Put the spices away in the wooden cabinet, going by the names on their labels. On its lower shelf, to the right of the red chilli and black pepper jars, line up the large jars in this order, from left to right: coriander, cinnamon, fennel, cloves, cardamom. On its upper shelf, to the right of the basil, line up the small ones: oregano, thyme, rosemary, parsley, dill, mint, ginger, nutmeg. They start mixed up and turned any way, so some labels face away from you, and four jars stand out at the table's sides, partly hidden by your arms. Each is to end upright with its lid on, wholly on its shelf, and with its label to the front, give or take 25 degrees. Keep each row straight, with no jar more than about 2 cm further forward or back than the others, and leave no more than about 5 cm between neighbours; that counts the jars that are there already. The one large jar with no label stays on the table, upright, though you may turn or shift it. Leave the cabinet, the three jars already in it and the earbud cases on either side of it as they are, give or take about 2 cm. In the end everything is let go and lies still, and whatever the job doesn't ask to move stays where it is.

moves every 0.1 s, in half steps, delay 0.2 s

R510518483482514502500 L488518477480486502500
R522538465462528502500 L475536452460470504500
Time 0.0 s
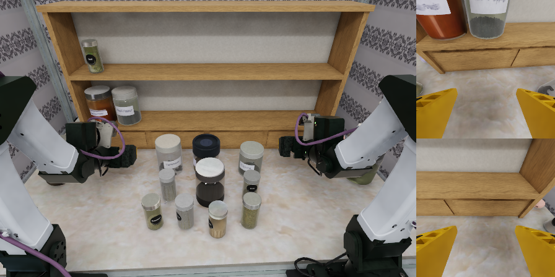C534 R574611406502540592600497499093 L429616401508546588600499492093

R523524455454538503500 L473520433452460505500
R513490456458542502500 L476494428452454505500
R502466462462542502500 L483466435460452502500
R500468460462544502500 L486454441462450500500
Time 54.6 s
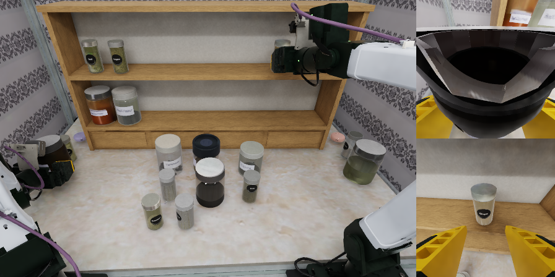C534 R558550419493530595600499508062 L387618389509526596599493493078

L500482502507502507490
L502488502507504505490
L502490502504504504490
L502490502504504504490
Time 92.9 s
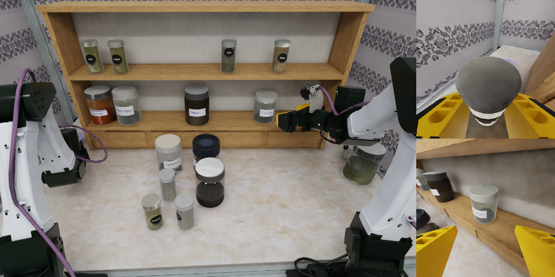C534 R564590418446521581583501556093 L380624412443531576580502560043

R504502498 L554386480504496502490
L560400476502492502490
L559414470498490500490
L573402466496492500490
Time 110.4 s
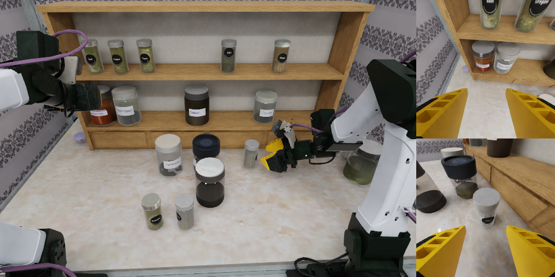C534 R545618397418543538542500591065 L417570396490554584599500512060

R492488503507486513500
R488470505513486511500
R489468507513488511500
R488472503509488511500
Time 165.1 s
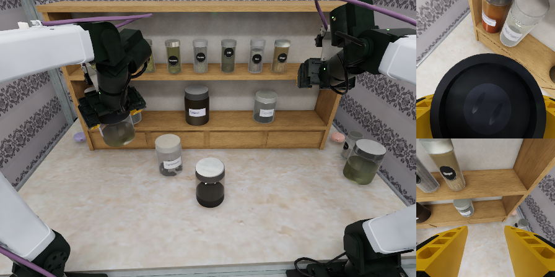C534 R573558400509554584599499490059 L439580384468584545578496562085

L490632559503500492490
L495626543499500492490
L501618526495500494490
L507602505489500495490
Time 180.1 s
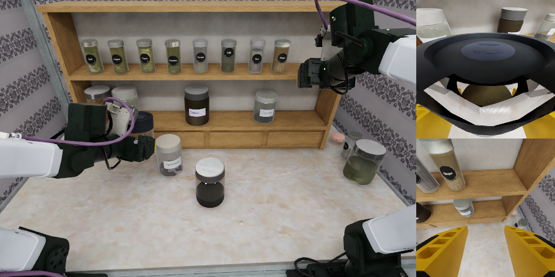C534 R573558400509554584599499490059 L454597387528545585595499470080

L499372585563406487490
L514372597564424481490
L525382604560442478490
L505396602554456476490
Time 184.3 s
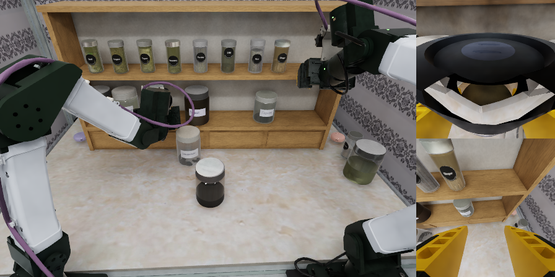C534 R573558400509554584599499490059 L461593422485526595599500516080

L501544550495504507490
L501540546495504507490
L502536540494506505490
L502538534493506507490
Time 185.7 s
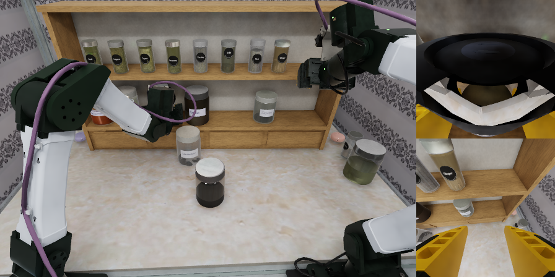C534 R573558400509554584599499490059 L461598437484526595599500516080

L500506504496504504512
L500520498492504505500
L497534492489502507500
L499534492488502505500
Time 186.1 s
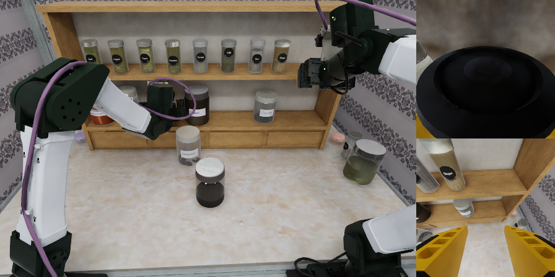C534 R573558400509554584599499490059 L461595438485522596599498516092

L499528492488502505500
L497524490490500505500
L497522492490500503500
L497522492490500503500
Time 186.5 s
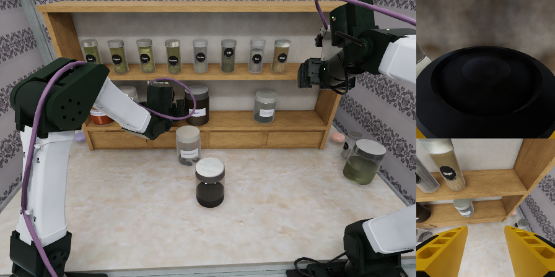C534 R573558400509554584599499490059 L461595438485523596599499515092

L497520492490500503500
L497518492492500503500
L495518492492500503500
L497514494
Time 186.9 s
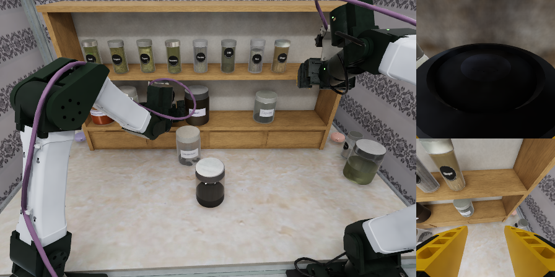C534 R573558400509554584599499490059 L461596438485524596599500515092

L497512494
L497508494
L498504496
L498502496
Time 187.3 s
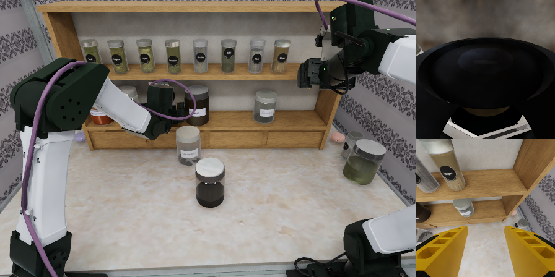C534 R573558400509554584599499490059 L461597438485526595599502515092

hold
hold
hold
hold
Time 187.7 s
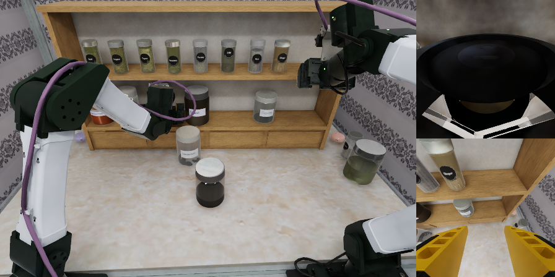C534 R573558400509554584599499490059 L461598437485527595599502515092

hold
hold
R488490499510512501535 L505484489504500498500
R476482499520522502535 L512474477506500497500
R443490494525522503518 L513466468508500497500
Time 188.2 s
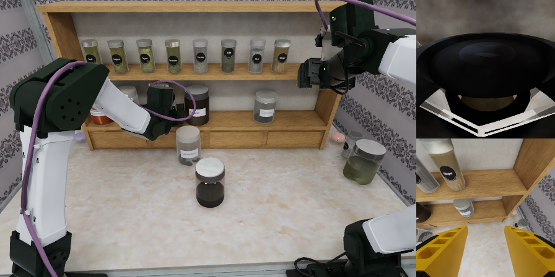C534 R573558400510553584599498490067 L461598437485527595599502515092

R421500490525520505500 L515458468508500495500
R412506485525516505500 L515462466508498495500
R410508485523516508500 L508468465506494497500
R410516485521514506500 L506478445500494500500
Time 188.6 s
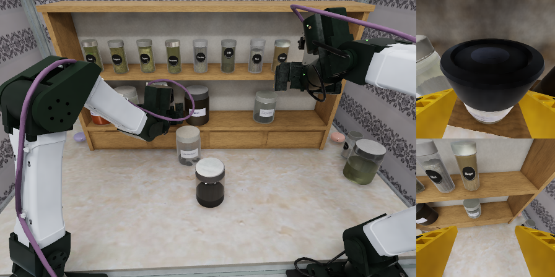C534 R562558399511548587599499488093 L461596433486527595599502514092

R406522488519514506500 L506484427494494503500
R402524488517512504500 L492482408488500505500
R400518490517510506500 L475476402485504506500
R398516489517510506500 L440478406474506505500
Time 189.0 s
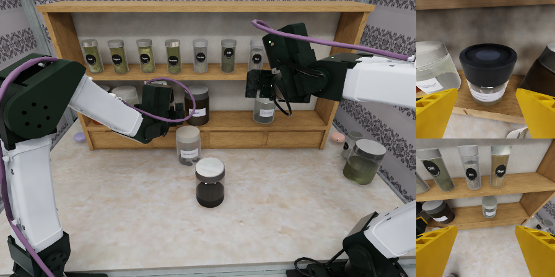C534 R541560395508539592600502491093 L462591423488527596599502512092

R398516487517510506500 L418484414466510504500
R396514483517508504500 L401472424462508500500
R394510483517508504500 L398464426460508498500
R394508483519508506500 L417464440462506498500
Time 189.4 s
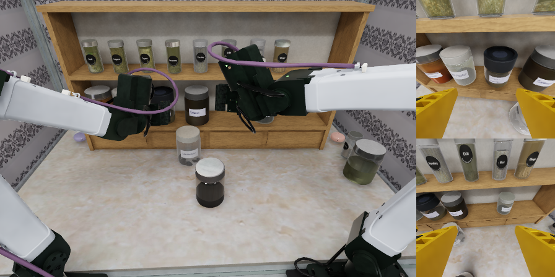C534 R525565393506535593600502493093 L455583410490532594599503509092

R394510483517508504500 L435458459470506497500
R393514481516508502500 L452458485484502498500
R393516479516508502500 L456462501494496499500
R393518479516506502500 L479474506
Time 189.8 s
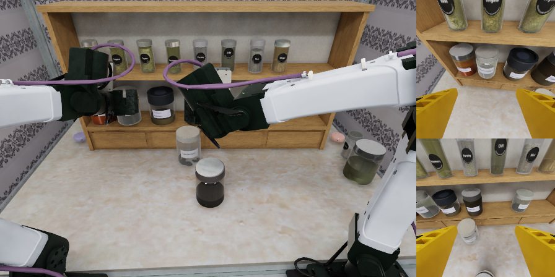C534 R504570389503529596600502496093 L434573400488545589599501513092

R393520479516506502500 L495476509
R395532479517506506500 L505476510
R397542479517504508500 L507476511
R417576479513504505500 L505474512
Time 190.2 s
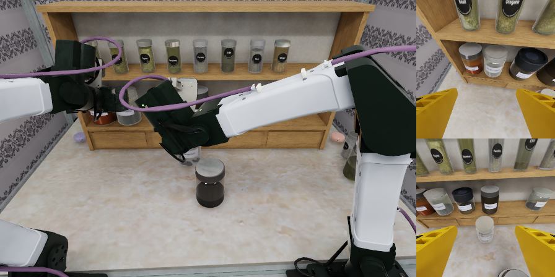C534 R485574386501524597600504498093 L429572399486548586599501516092

R436604481510504499500 L505472512504502502500
R460604486506504495500 L505478512
R477598488503504494500 L503490508
R493582491503504494500 L503504506
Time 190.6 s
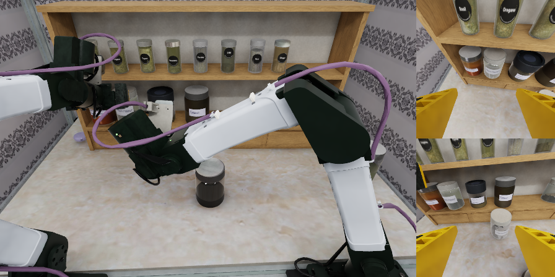C534 R472586384499519598600507500093 L430569400487547587599500515092

R501578488503504492500 L502510504
R505582487503504490500 L502508504
R505586487501504488500 L502504502
R507586487501504486500
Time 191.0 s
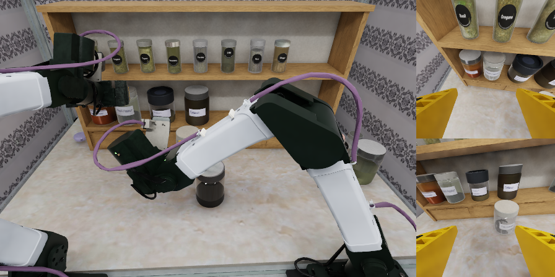C534 R470595384498519598600508500093 L430569400487547587599501515092

R507586487501504488500
R509586487501504488500
R509588487501504488500
R515592486500504482500
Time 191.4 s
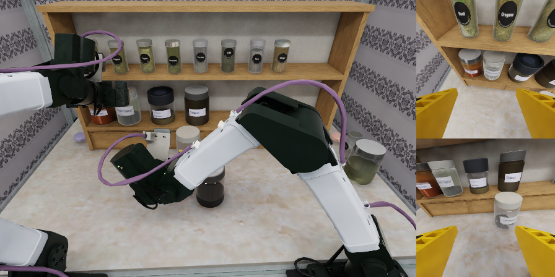C534 R469603384499519598600508500093 L430569401487547587599501515092

R518596484497504476500
R518578484499504476500
R517558486500504480500
R517542486500504484500
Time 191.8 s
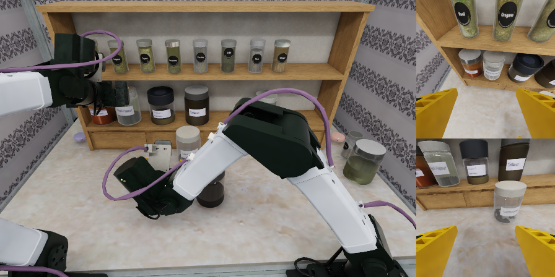C534 R470612384499520598600505500093 L430569401487547587599501515092

R515536486501504486500
R515536486501504486500
R515536486501504486500
R513534487501502486500
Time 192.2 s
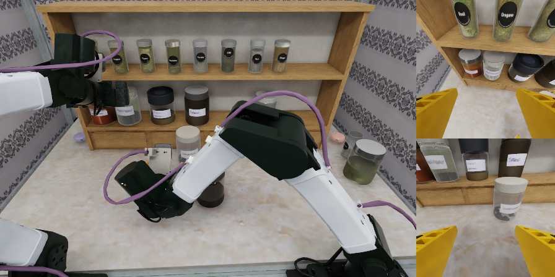C534 R470614384500520598600503500093 L430569401487547587599501515092

R511526489501502488500
R508512495501502494500
hold
R500496502
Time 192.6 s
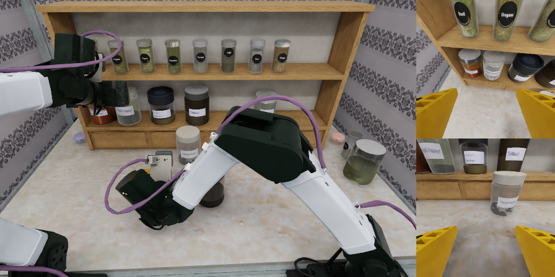C534 R471619382502520598600498499093 L430569401487547587599501515092

hold
hold
hold
R502500504498502498500 L495484487492504501500
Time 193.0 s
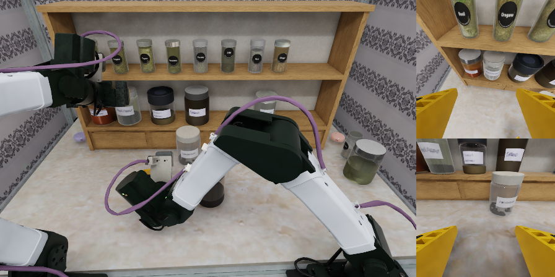C534 R472619382502519598600497498093 L430569401487547587599501515092

R507502507496506498500 L489470475482506502500
R507498511496508500500 L482442482490504501500
R504492516496510502500 L475430491500500500500
R500488516497510506500 L483464494
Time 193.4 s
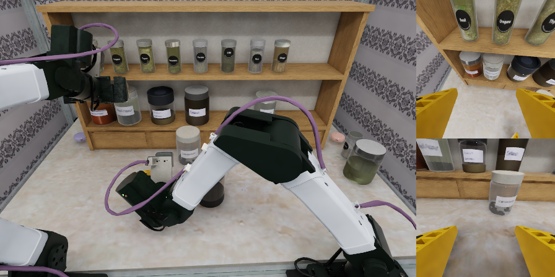C534 R472619382503520598600496498093 L430566400488549586599501514092

R502490518497510506500 L493494493
R508496519496510504500 L499514492492502501500
R512500519496512502500 L497516492494502503500
R514500521496512502500 L497512494
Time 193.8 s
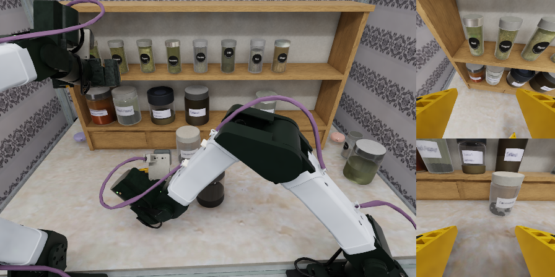C534 R471618382505521598600496496093 L427555400487546588599500515092

R514500521498512502500 L498508496
R514498521498512502500 L498508496
R514498521498512502500 L498508496
R514498521498512502500 L498506498
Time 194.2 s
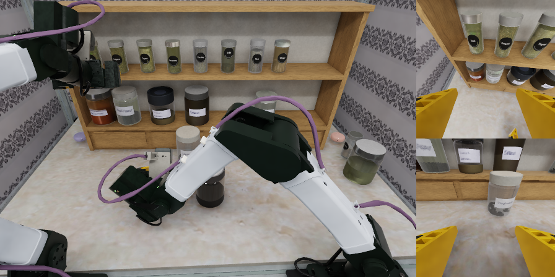C534 R472618383508523597600497493093 L427556400488548587599501514092

R514498521498512502500 L500506498
R514498523498512502500 L500506498
R514498521498512502500 L500506498
R516498520498512502500 L500504498
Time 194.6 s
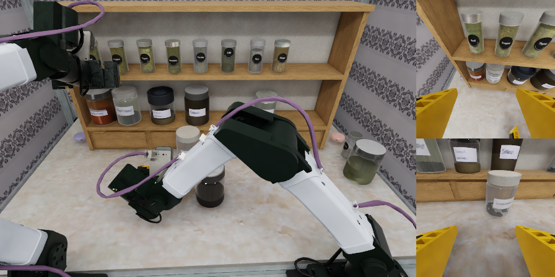C534 R473618385511524597599497489093 L427557399488548587599501514092

R516496520498512502500
R518498520498512502500
R518496520498512502500
R518498520498512502500
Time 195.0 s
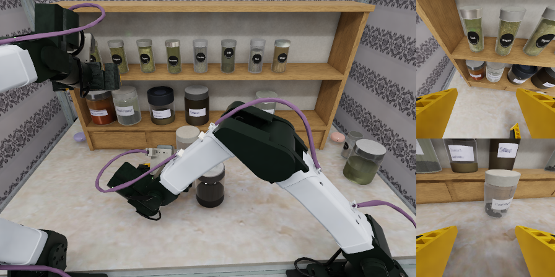C534 R474618386514525596599497486093 L427558399487549586599501514092

R516498518498512500500
R516498518498512500500
R516498518498512500500
R520498520498512500500
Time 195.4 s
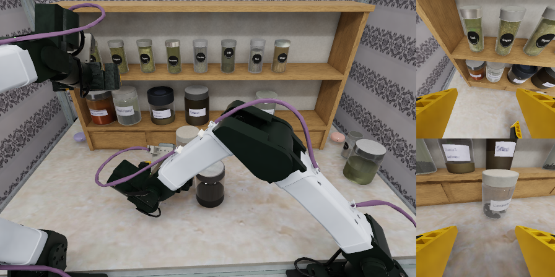C534 R474618387516526595599498484093 L427558399487549586599501514092

R520498520498512500500
R520498520496512500500
R518496518496512500500
R518498518496512500500
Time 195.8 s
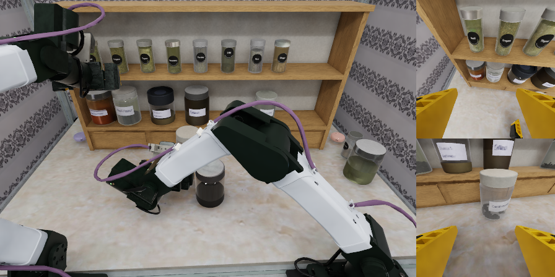C534 R475618389520527594598498480093 L427557399487549587599501514092

R520500518496510500500
R522502518496510498500
R520502518496512498500
R518500518496512500500
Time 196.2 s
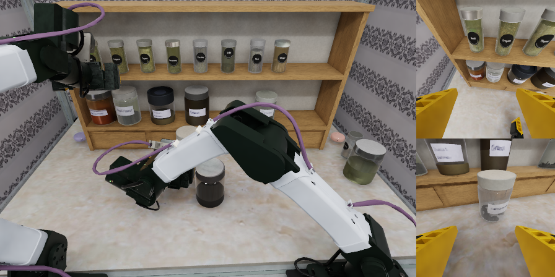C534 R476617390522528593597499477093 L427557399488548587599501514092

R518500516496512500500
R522500516494510499500
R522502516494510499500
R518502518496510500500
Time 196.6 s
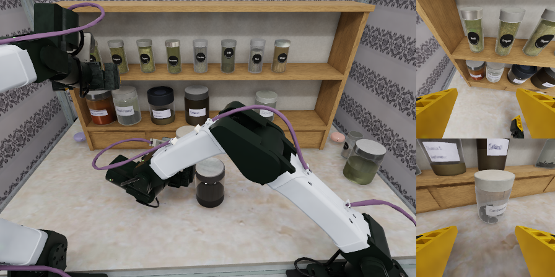C534 R477617392526529592596499473093 L427557399488549587599501514092

R514502521496510502500
R513506527496508502500
R513508529498506504500
R513506531500506504500
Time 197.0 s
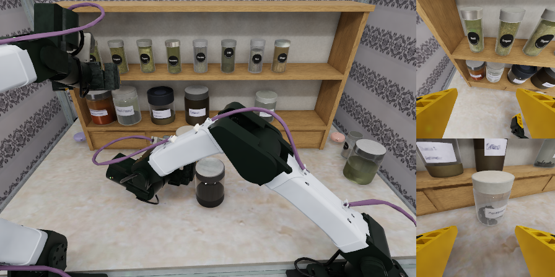C534 R477617393528529591596500471093 L427557399488549587599501514092

R511504531
R511506529
R513510529
R513512529500500496500
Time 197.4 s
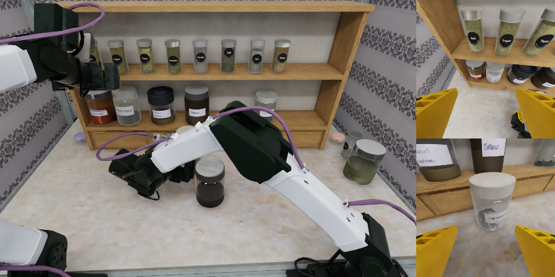C534 R478617396529528591595502469093 L427557399488548587599501514092

R515514529
R514512533502500498500
R508504539
R511502545504500502500
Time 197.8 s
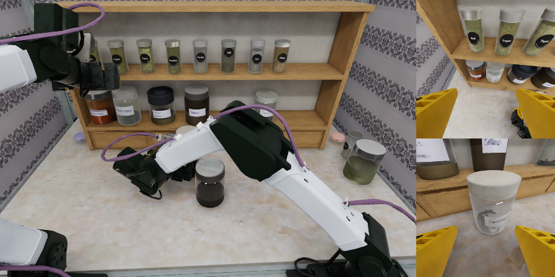C534 R479619399530528591595501469093 L427557399488548587599501514092

R515504551506500499500
R521510548
R521508548504502498500
R518504540
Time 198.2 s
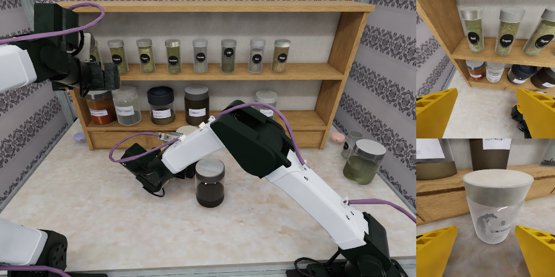C534 R481621404529525592595501469093 L427557399488548587599501514092

R516506533
R520518522497502494500
R524522518495502492500
R520520514493502495500
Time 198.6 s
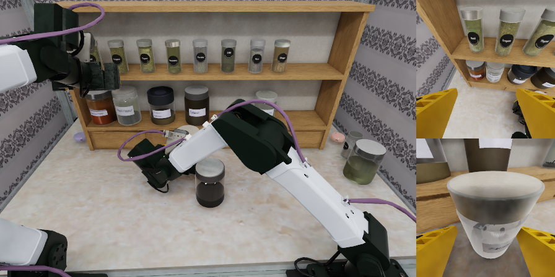C534 R483621409531523592595501468093 L427557399488548587599501514092

R517518512495502494500
R513516511
R511514509
R511514509
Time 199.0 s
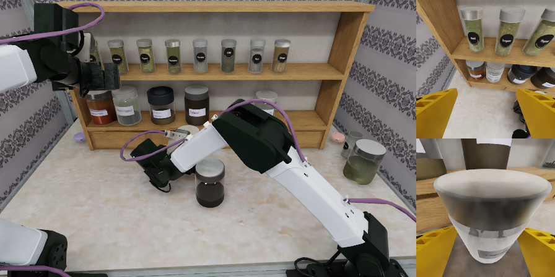C534 R484621410531523592595499468093 L427557399488548587599501514092

R511514509
R511512507
R507508505
R502506502
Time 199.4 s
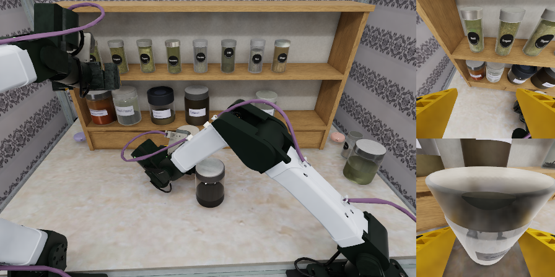C534 R485622411532523592595497467093 L427557399488548587599501514092

R498504500
R496502498
hold
hold
